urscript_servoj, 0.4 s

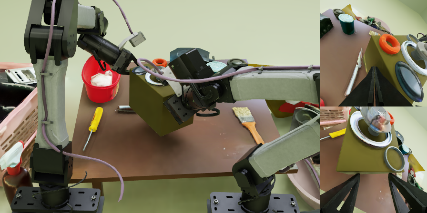R joints 52 52 32 -23 28 -5, 227 -63 161, 75 22 -62, 53 -75 38, 60. L joints -6 110 84 -55 55 56, 369 55 164, 1 -82 -57, -92 -23 32, 1. Camera -670 -36 766, 82 3 -57, 4 -100 0
servoj([0.9115, 0.9152, 0.5546, -0.4050, 0.4810, -0.0915]) # right
rq_move(84) # right
servoj([-0.1030, 1.9176, 1.4709, -0.9598, 0.9590, 0.9734]) # left
rq_move(253) # left

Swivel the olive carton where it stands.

servoj([0.8414, 0.8992, 0.5537, -0.2508, 0.3706, -0.2010]) # right
rq_move(86) # right
servoj([-0.1224, 1.8584, 1.4178, -0.9545, 1.0290, 0.8748]) # left
rq_move(251) # left
